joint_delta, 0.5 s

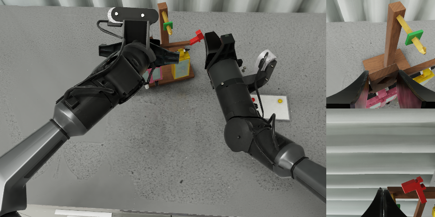R joints 37 92 -57 39 -38 60, 417 -59 224, 96 29 3, 2 3 -100, 0. L joints -41 94 -90 36 49 -47, 412 79 207, 78 -6 -63, -8 -100 -1, 29. Camera -1 -5 715, 46 7 -88, 6 -100 -4

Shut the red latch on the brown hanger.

R499510496499511492500 L500500500500500500471
